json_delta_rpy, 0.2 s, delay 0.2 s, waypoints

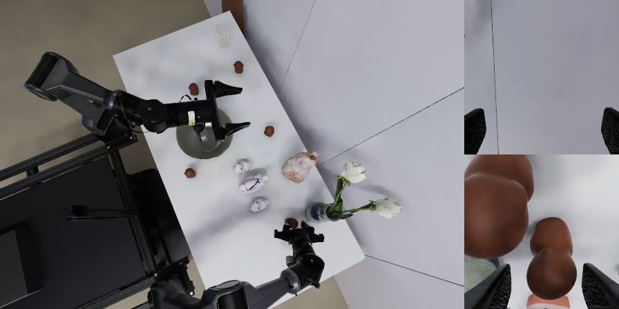R 465 -292 54, 24 43 -87, -87 49 0, 53. L 408 65 375, 95 -20 -23, 21 98 1, 88. Camera 279 -163 953, 10 21 -97, 91 -41 0

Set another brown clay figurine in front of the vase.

{"right": {"position": {"x": -1.9, "y": -2.2, "z": 40.6}, "rotation": {"roll": 0.0, "pitch": 0.2, "yaw": -0.2}, "grip": 0.55}, "left": {"position": {"x": 0.0, "y": 0.0, "z": 0.1}, "rotation": {"roll": 0.1, "pitch": 0.1, "yaw": -0.1}, "grip": 0.89}}
